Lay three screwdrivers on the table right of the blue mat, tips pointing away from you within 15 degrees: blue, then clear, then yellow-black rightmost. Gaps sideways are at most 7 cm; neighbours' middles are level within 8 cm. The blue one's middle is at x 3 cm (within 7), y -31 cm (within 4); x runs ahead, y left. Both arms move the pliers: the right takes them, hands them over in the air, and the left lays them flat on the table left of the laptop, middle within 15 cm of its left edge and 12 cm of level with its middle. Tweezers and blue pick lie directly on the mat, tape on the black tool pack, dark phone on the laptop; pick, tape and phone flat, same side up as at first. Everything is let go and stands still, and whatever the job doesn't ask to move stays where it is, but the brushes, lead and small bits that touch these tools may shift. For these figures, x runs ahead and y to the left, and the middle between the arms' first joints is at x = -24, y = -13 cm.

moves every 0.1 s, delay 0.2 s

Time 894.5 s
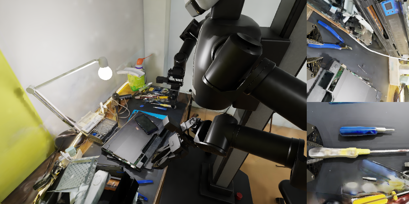C537 R536676468500600500529500596024e574563529 L499654345429569485492514599022e602572303

hold
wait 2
R499487501
R498474503
R488478515500497501500
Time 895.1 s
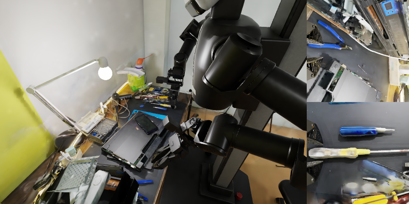C537 R536674468501600501529499596029e574562530 L499654345429569485492514599022e602572303

R481488526500493501500
R478493531500494501500
R477494532501494501500
R477496533501494501500
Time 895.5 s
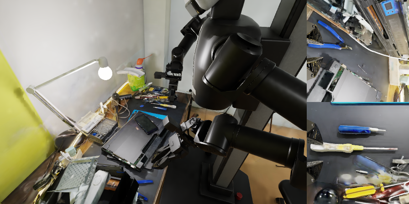C537 R533669474500600500522500598029e576558531 L499654345429569485492514599022e602572303

R478497531500494501500
R484498521501497501500
R487498517501498501500
R490498514500496500500
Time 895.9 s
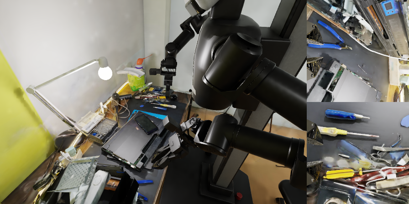C537 R525667485500600500513500599029e574555532 L499654345429569485492514599022e602572303

R488498516500497500500
R489498513500498500500e499503499
R492498511500498501500e500503499
R495500507
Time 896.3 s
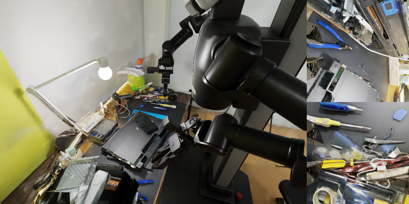C537 R521667492500600500508500600029e573554532 L499654345429569485492514599022e602572303

R497500506500499500500
R497499507
R496499505500498500500
R496499505
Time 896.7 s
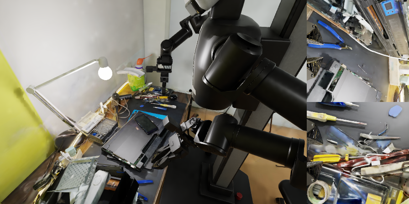C537 R519667494500600500507500600029e573554532 L499654345429569485492514599022e602572303

R495499505
R497499504
R498499502
hold
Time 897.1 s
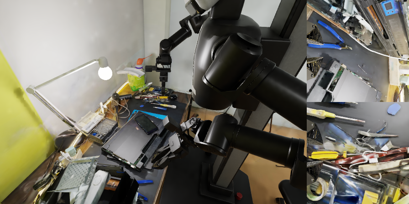C537 R518667496500600500505500600029e572554532 L499654345429569485492514599022e602572303

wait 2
R499507500
R499513500
R502515499
R504513500
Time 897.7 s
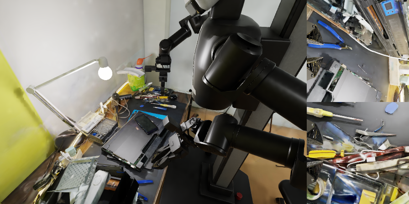C537 R517669496499600500505500600029e571555531 L499654345429569485492514599022e602572303

R503509500
R502507500
R502507499
R503507499
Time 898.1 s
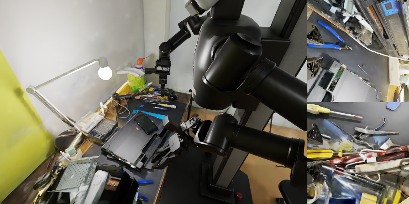C537 R517672496499600500505500600029e570556531 L499654345429569485492514599022e602572303

R503507499
R502507500
R502507500
R503505500
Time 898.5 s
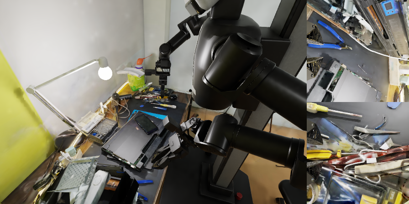C537 R517674496499600500505500600029e570557530 L499654345429569485492514599022e602572303

R503503499
R502502499
R502502500
R502501500
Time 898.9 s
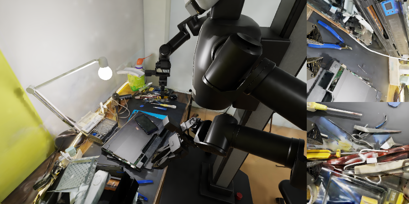C537 R517676496499600500505500600029e569558530 L499654345429569485492514599022e602572303

R502501500
R502501500
R502501500
R502501500
R502501500
R502501499
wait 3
R501500500500499500471
R501500500500499500471
R500500500500500500479
R500500499500500500483
R500500499500500500483
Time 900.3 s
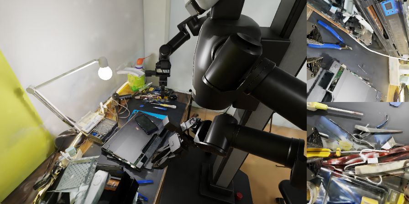C537 R518676496499600500505500600018e569558530 L499654345429569485492514599022e602572303

R500500500500500500483
R502496494
R504493489
R503494492
R500498499
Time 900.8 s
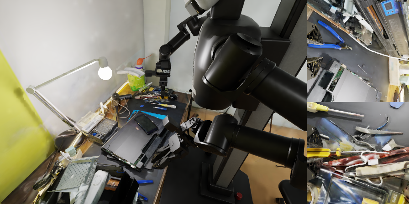C537 R519675494500600500505500600018e569558530 L499654345429569485492514599022e602572303

R499499501
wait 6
R508497489500506500490
R515494478500511500490
R516497480499508499490
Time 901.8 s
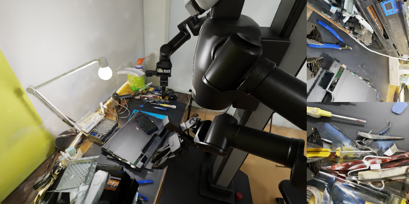C537 R519673492499600501509499600018e571558530 L499654345429569485492514599022e602572303

R516499485499506499490
R516500487500507500490
R519501485500507499490
R517501488500506499490
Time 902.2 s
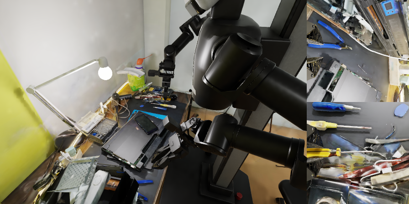C537 R524672485499600501521500598018e575558531 L499654345429569485492514599022e602572303

R513501491499504499490
R510501494
R507503496500502499490
R505505497
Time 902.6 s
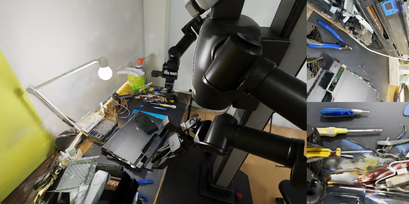C537 R529672482499600500527500596018e578558531 L499654345429569485492514599022e602572303

R506506497500501500490
R505506497
R506506496500501499490
R505506497
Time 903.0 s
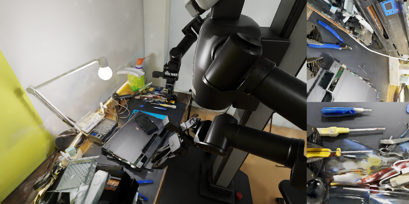C537 R530674481499600501529500596018e578559531 L499654345429569485492514599022e602572303

R504505497
R503503499
R501501499
hold
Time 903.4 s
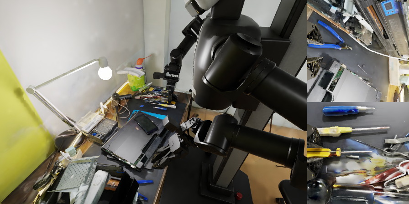C537 R531675480500600501530499595018e578560531 L499654345429569485492514599022e602572303

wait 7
R500501500500501500514
R500501500500501500513
R501500500499500500511
R501500500499500500505
hold
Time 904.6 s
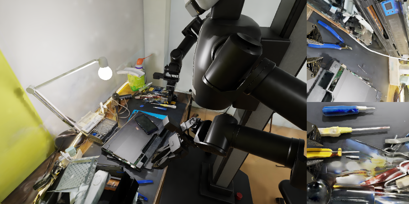C537 R531675480500600500530500595029e578560531 L499654345429569485492514599022e602572303

hold
hold
hold
R499488501
R498476501
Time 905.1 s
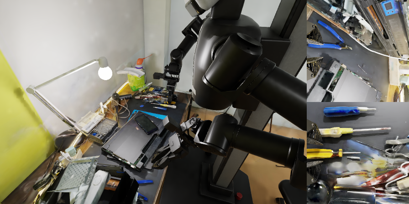C537 R531675480500600500530500595030e578559531 L499654345429569485492514599022e602572303

R482478502500498501500
R467487504500496501500
R470493504501497501500
R469497504501497501500
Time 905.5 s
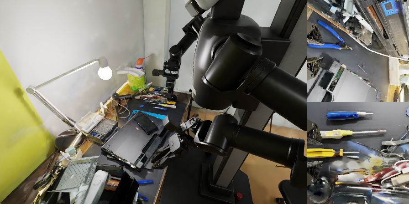C537 R527669481501600500528500596030e577558531 L499654345429569485492514599022e602572303

R467500504500496500500
R463500505500497501500
R464500505500497501500e479509492
R465500504500496501500e478510491
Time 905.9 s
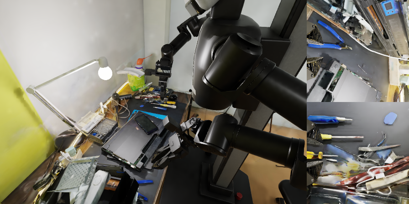C537 R516669483501600501524499597030e569559530 L499654345429569485492514599022e602572303

R467500503
R479500502500499500500
R483499501500498500500
R483499501
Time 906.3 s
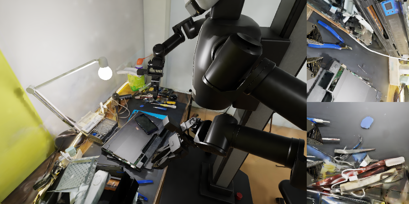C537 R503669485500600501520499598030e560562526 L499654345429569485492514599022e602572303

R482499501499498501500
R485499501
R488499501
R490499500500499500500
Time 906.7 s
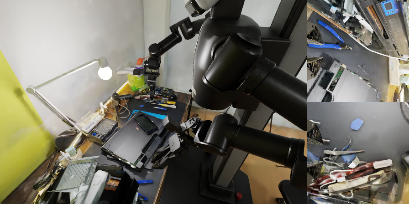C537 R499669486500600500518500598030e556562525 L499654345429569485492514599022e602572303

R491499500
R492499499
R493499499500499500500
R493499499
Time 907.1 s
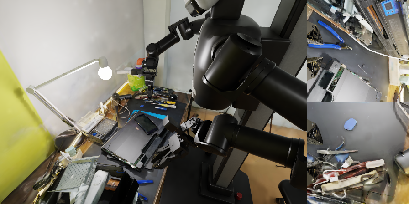C537 R495669486500600500517500599030e553562523 L499654345429569485492514599022e602572303

R493499499
R496500499
R498500499
hold
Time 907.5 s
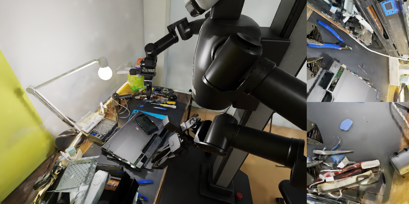C537 R493669487500600500516500599030e551562522 L499654345429569485492514599022e602572303

hold
R500499498
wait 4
R499506500500500500489
R498510500500500500489
R499512499500500500491
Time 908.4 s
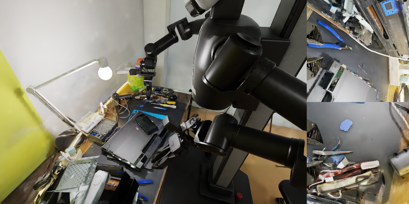C537 R492670486500600500516500599028e551562522 L499654345429569485492514599022e602572303

R500511499
R501507500
R501506500
R501506500
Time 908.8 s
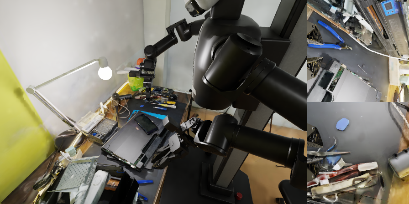C537 R492673486500600500516500599019e550564521 L499654345429569485492514599022e602572303

R502507500
R502507500
R501507500
R501505499
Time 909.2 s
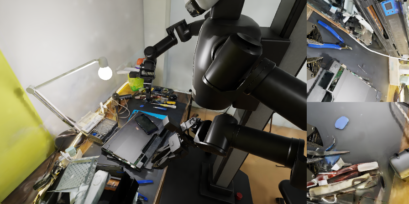C537 R492675486500600500516500599019e549564520 L499654345429569485492514599022e602572303

R501503500
R501502500
R501502500
R501502499
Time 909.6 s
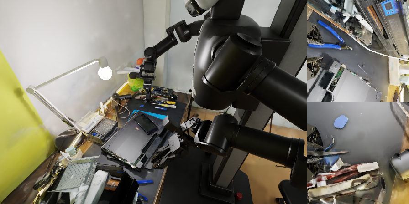C537 R492676486500600500516500599019e549565520 L499654345429569485492514599022e602572303

R501501499
R501501500
hold
R501500500500500500481
R501500500500500500481
R501501500500500500488
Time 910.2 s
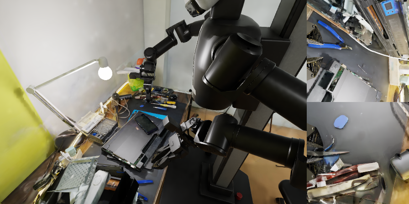C537 R492676486500600500516500599013e549565520 L499654345429569485492514599022e602572303

R501501501500501500492
R501501501500501500492
R501500501500500500492
R501486501
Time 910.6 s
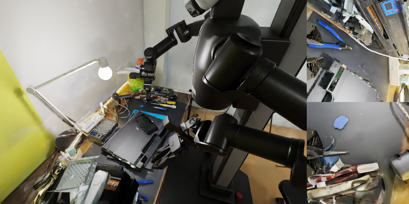C537 R492676486499600500516500599009e549565520 L499654345429569485492514599022e602572303

R501472501
R497478501
R497491501
hold
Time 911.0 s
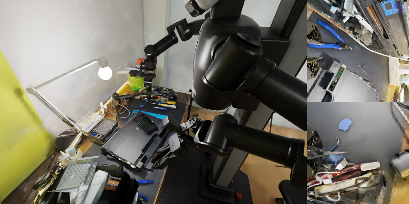C537 R492670486499600500516500599009e551563522 L499654345429569485492514599022e602572303

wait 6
R506500486499502500492
R513500473498503500492
R517501468496502500492
R517501469496502500492
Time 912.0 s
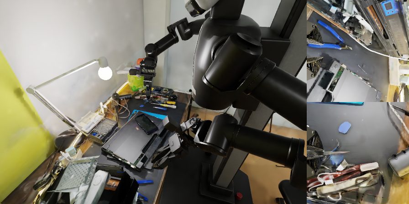C537 R494669481499600499519501598009e552563522 L499654345429569485492514599022e602572303

R517500468497503501492
R517500468497503500492
R518500468496503500492
R517500468497503501492
